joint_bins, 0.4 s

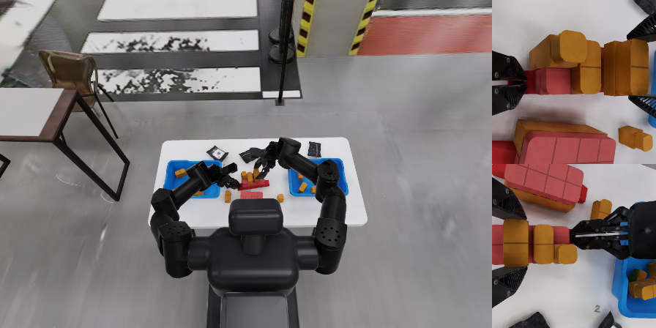R joints -70 -20 88 -58 -19 19 59, 535 -34 125, -6 42 -91, 99 14 0, 57. L joints -49 30 -71 -64 17 17 -46, 504 77 38, 9 -56 -82, -99 -14 -1, 4. Camera -197 2 1437, 52 2 -86, 0 -100 -2

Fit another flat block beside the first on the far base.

130 132 129 134 129 124 127 39 128 128 128 128 128 128 128 7
